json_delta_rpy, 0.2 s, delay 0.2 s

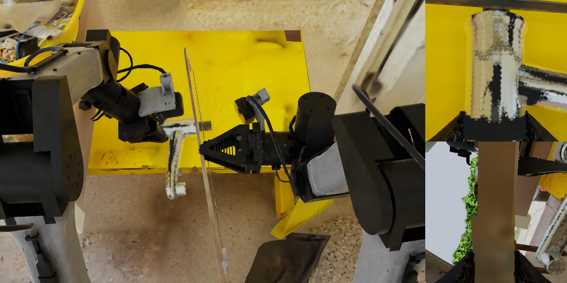R 305 20 111, 0 100 -5, 21 -5 -98, 33. L 402 115 25, 4 -51 -86, -100 -10 1, 42. Camera -9 8 709, 49 0 -87, -1 -100 -1

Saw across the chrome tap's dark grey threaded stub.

{"right": {"position": {"x": 27.6, "y": 1.1, "z": 5.7}, "rotation": {"roll": -0.9, "pitch": 1.2, "yaw": -1.5}, "grip": 0.00}, "left": {"grip": 0.00}}
